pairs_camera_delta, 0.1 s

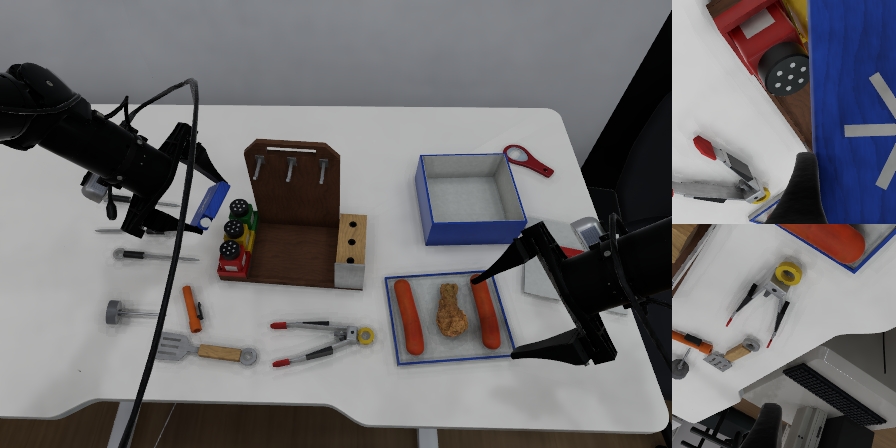R 185 96 496, -66 44 61, 42 89 -18, 81. L -173 -27 593, 52 38 76, 41 -90 17, 64. Camera 634, 0 -56 -83

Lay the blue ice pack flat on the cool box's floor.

R: position x=-42 y=-6 z=-1 rotation rx=-15.5 ry=-4.1 rz=+13.4 grip=-1 | L: position x=+62 y=+32 z=-51 rotation rx=-14.6 ry=+7.4 rz=-13.5 grip=-41
